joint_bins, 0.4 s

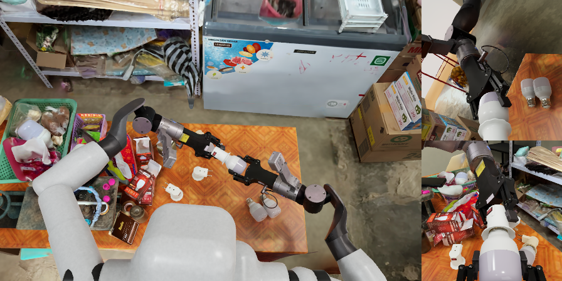R joints -17 53 -5 -118 45 9 34, 371 -106 232, 47 86 -21, 87 -49 -8, 50. L joints -70 33 84 -74 -22 -46 -49, 416 -42 240, -23 -89 -40, -46 46 -76, 33. Camera -26 -31 1240, 43 1 -90, 3 -100 0

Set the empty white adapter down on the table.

108 127 130 111 72 98 96 31 128 128 128 128 128 128 128 0
